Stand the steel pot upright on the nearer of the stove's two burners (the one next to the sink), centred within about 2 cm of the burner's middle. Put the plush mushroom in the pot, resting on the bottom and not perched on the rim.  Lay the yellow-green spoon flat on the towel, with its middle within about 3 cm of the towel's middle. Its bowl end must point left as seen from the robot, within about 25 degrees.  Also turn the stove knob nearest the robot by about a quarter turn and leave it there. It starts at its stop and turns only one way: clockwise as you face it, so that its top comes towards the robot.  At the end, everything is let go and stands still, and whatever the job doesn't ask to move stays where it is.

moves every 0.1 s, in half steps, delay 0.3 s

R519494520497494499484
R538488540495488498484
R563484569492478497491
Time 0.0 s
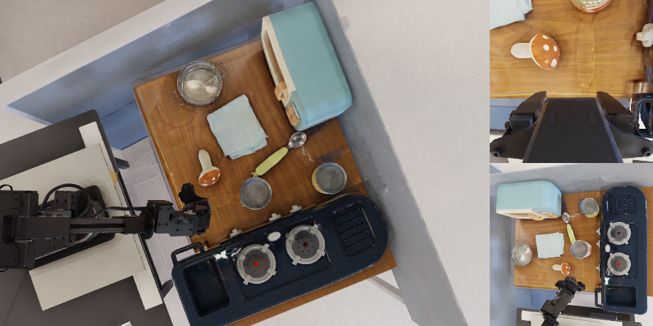C586 R476732248495598517473483595053

R579484593490470497500
R589494602488464496500
R593504600486462497500
R597522590487462499500
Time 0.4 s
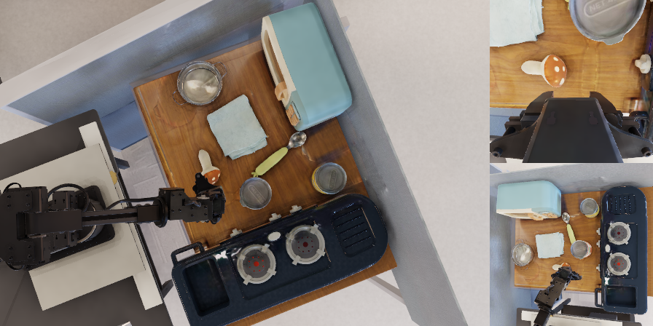C586 R488728257497599512463488592041

R600538580487464499500
R574566532490476502500
R547588487494488502500
R524574469
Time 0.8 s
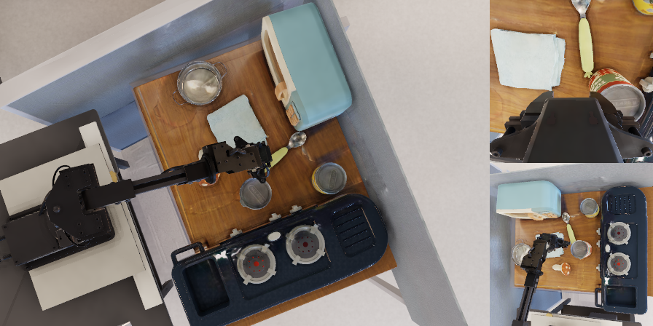C586 R510727273501600503442498581041

R514550466
R509524475
R504510488
R503506497
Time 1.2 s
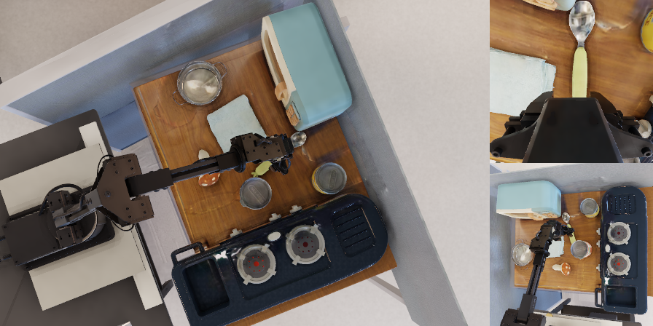C586 R515740271499600501436499577041

R502506499
R502506499
R501508497
R502506499
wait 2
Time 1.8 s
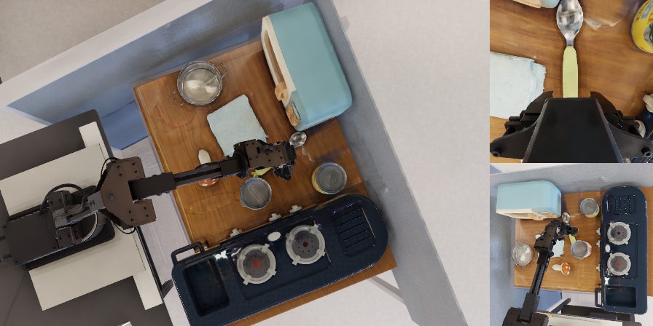C586 R516740270499600500436499577041

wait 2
R499514503
R499528507
R497538508
R493542509
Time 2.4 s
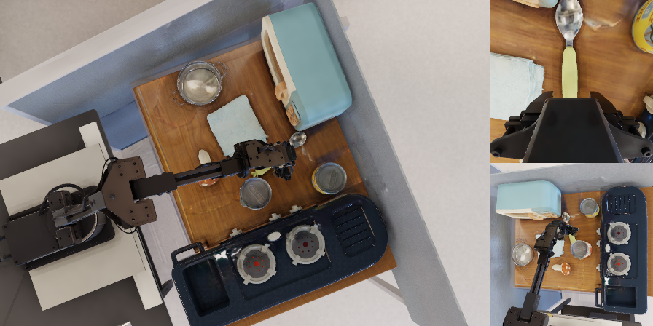C586 R516741270500600500436500577041

R493538509
R490534508
R492518508499500503460
R493508505499500503460
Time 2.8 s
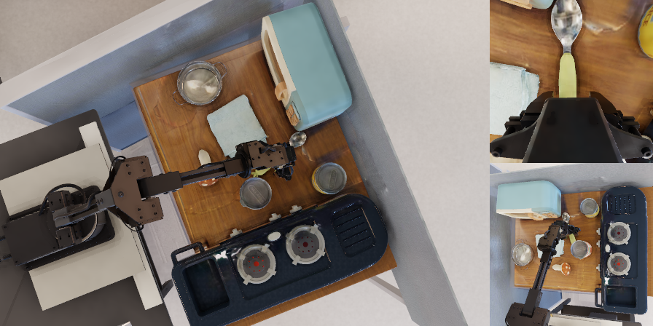C586 R517748270501600500436500577041

R495502504501500502474
R496500506501500502481
R496500506501500502481
R495502504501500502481
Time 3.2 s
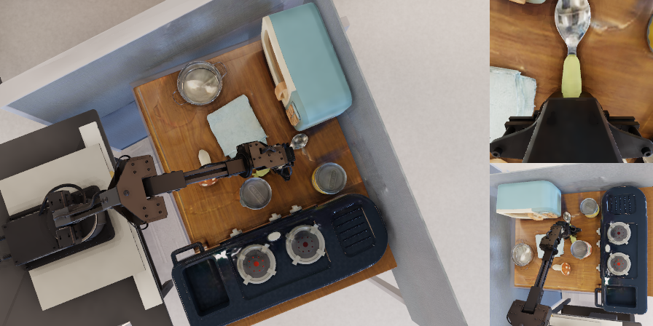C586 R517751270500600500437500577020

R498496505501506502490
R499492507500512500490
R501476508500516500490
R502460510500516500490
R500440506500508500490
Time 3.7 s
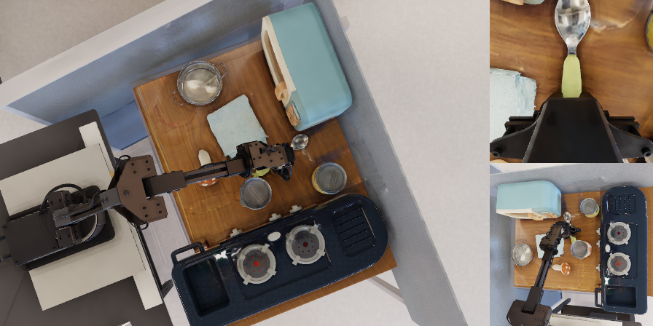C586 R517751270500600500441500580020

R504426505
R509442505502500495490
R508470503502500495490
R503488501
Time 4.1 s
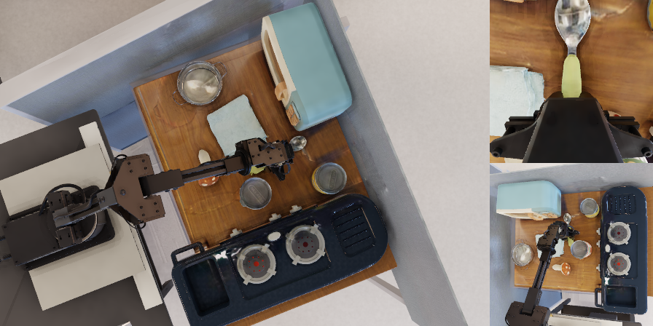C586 R515744271495600499447499584020

R503490501
R503490501
R503490501
R503492501
R501494502
R503496501
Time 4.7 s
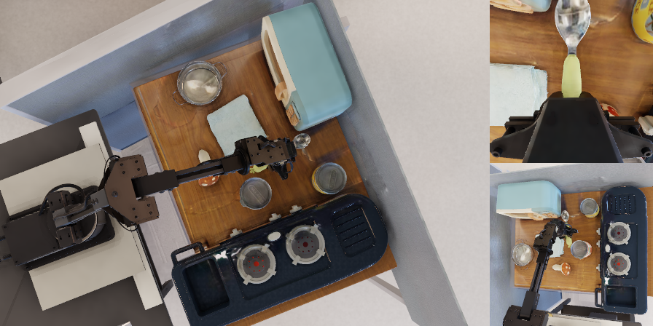C586 R515741271497600499447499584020

hold
hold
hold
R472494496500506500490
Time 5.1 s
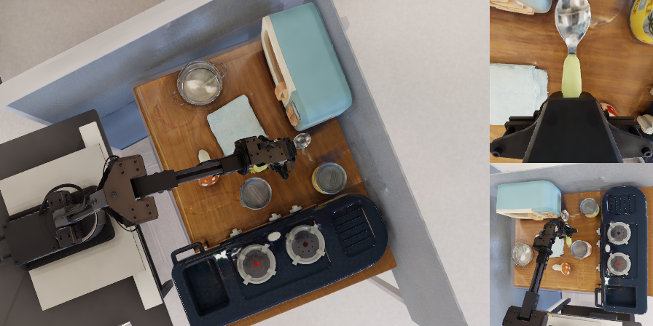C586 R516741271498600500447499584020

R445490492500514500490
R430484498501514497490
R431484505501510497490
R460486514501470497490
R493494520501434497490
R503506523500426500490
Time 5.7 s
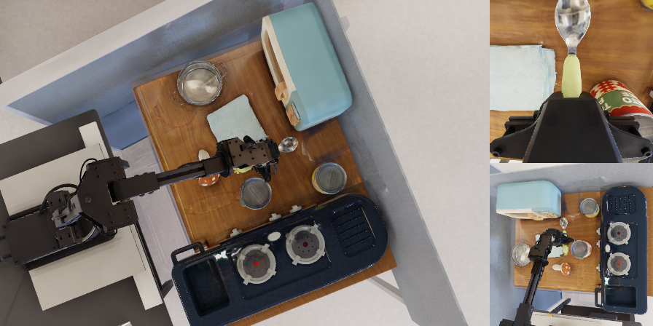C586 R504738270498600499455499589020

R501512523498426501490
R499516524500426500490
R495522524499426503490
R491522521499426503490
